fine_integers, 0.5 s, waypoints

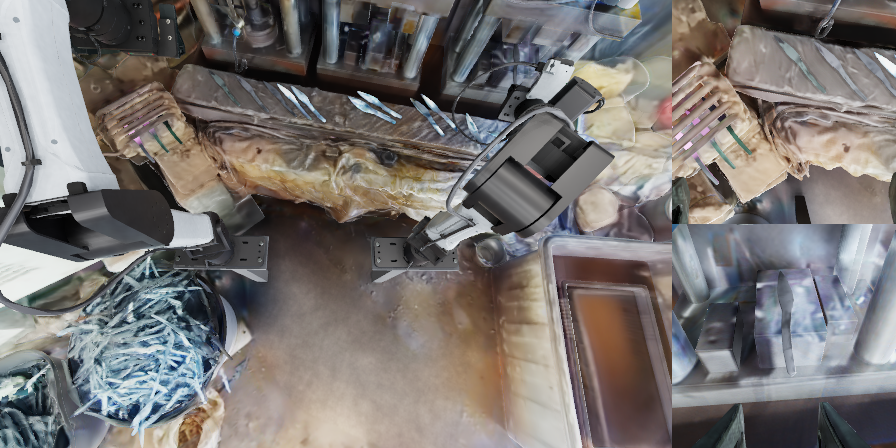R 354 -460 667, 90 -20 -38, -22 -98 0, 37. L 273 278 831, 50 2 -87, 1 -100 -1, 98. Camera -136 -4 1216, 29 -5 -96, 0 -100 5
35433,-45971,66670,24997,-2830,16743,3703,27256,27759,83063,-30174,-129,-8110,9820

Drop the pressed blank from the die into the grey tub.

41921,-48014,63488,25284,-2370,16740,3589,27255,27758,83064,-30174,-129,-8110,9820
